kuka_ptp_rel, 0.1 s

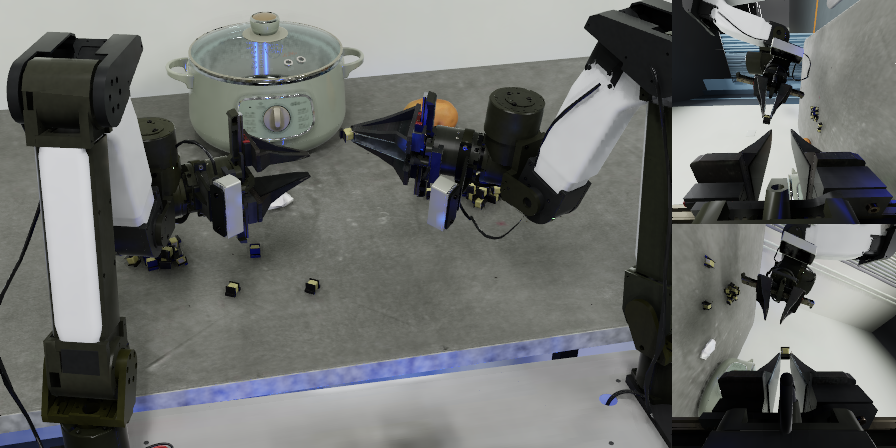R joints 28 96 27 76 -39 -104, 305 -28 189, 41 91 8, -30 5 95, 12. L joints -17 100 28 73 61 92, 294 50 161, 20 -98 0, 1 0 -100, 25. Camera -756 208 748, 83 -16 -53, -19 -98 0

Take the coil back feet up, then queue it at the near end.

R: PTP_REL {A1 -0.03, A2 -0.09, A3 0.38, A4 0.58, A5 0.39, A6 -3.36}
R: GRIP(0.0)
L: PTP_REL {A1 0.03, A2 0.06, A3 0.02, A4 0.05, A5 0.01, A6 0.00}
L: GRIP(25.5)
